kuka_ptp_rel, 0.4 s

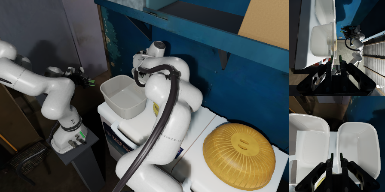R joints 8 40 40 -91 -11 143 -47, 566 234 219, 9 44 -89, 99 3 11, 28. L joints -49 -51 123 -137 -24 104 53, 297 489 162, 50 -86 -3, 1 -3 100, 26. Camera -192 -465 1014, 53 48 -70, 68 -74 0

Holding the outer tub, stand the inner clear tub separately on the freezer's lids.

END
